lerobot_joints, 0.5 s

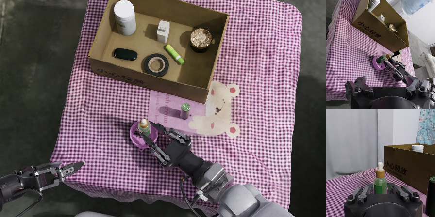R joints -40 63 -49 59 36 36 -9, 420 65 44, 50 85 -19, 86 -51 0, 30. L joints 39 -6 62 -118 -107 -18 11, 280 191 163, 58 -58 -58, 0 -71 71, 87. Camera 125 -39 1172, 30 6 -95, 20 -98 0
{"right_j1.pos": -39.8, "right_j2.pos": 62.9, "right_j3.pos": -48.6, "right_j4.pos": 58.8, "right_j5.pos": 35.7, "right_j6.pos": 36.2, "right_j7.pos": -8.7, "right_grip.pos": 34, "left_j1.pos": 39.0, "left_j2.pos": -6.0, "left_j3.pos": 61.7, "left_j4.pos": -117.6, "left_j5.pos": -107.4, "left_j6.pos": -18.4, "left_j7.pos": 10.8, "left_grip.pos": 99}

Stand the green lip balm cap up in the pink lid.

{"right_j1.pos": -39.8, "right_j2.pos": 62.9, "right_j3.pos": -48.5, "right_j4.pos": 58.6, "right_j5.pos": 35.2, "right_j6.pos": 36.2, "right_j7.pos": -8.7, "right_grip.pos": 52, "left_j1.pos": 39.0, "left_j2.pos": -6.0, "left_j3.pos": 61.7, "left_j4.pos": -117.6, "left_j5.pos": -107.4, "left_j6.pos": -18.4, "left_j7.pos": 10.8, "left_grip.pos": 100}
